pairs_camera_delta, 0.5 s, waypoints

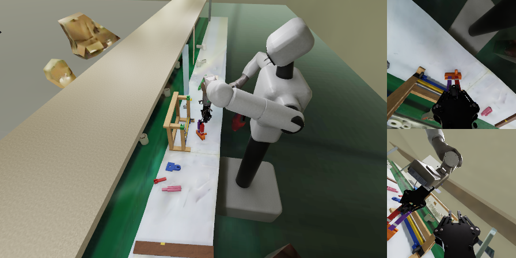R 93 -246 1167, -75 8 -65, -13 -99 3, 19. L 77 -55 1144, -2 71 70, 52 61 -60, 13. Camera 906, 0 -70 -71

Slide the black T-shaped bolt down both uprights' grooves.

R: position x=+0 y=+0 z=+0 rotation rx=+0.0 ry=-0.1 rz=+0.0 grip=+1 | L: position x=+0 y=+10 z=+10 rotation rx=-0.1 ry=+0.0 rz=-0.1 grip=-13
